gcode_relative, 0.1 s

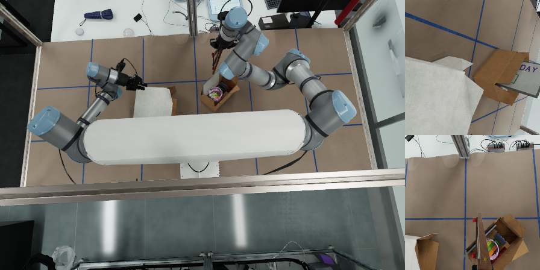R 492 -144 580, 20 13 -97, -2 -99 -13, 14. L 445 312 290, -10 -78 -62, 18 -62 76, 37. Camera -189 -24 1645, 22 0 -98, -6 -100 -1

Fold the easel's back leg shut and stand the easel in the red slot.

T1 G91 G1 X-8.3 Y-5.3 Z-17.0 A-0.2 B2.5 C-6.0 S0.0
T2 G91 G1 X-10.3 Y22.7 Z-7.3 A-2.4 B-2.2 C-1.4 S36.3
